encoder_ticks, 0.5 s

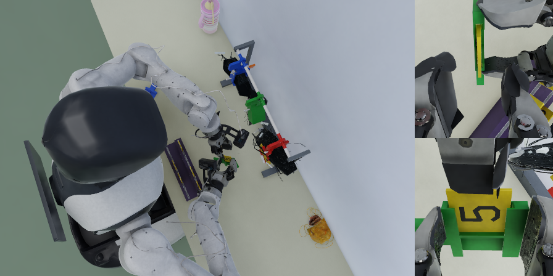R joints -16 -36 -36 -117 -56 43 -5, 363 -61 143, 71 64 -27, 68 -55 48, 61. L joints 34 -59 -24 -109 20 20 -64, 357 -30 180, 15 -52 -84, -71 -65 28, 31. Camera 193 -221 1330, 11 23 -97, 92 -40 1
1865,1640,1638,712,1416,2537,1995,61,2438,1372,1777,808,2275,2280,1325,31

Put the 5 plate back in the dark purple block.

1865,1642,1640,711,1416,2537,1995,19,2441,1364,1789,822,2293,2269,1338,14
